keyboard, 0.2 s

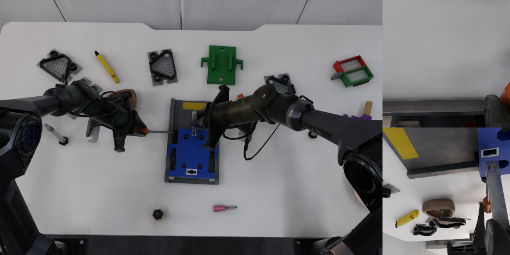R 17 725 318, -64 75 17, -26 0 -97, 11. L -143 808 326, 51 86 -2, 4 1 100, 16. Camera 858, 0 92 38, 100 0 0

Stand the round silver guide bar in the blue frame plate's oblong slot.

R> w1 x11 L> x16
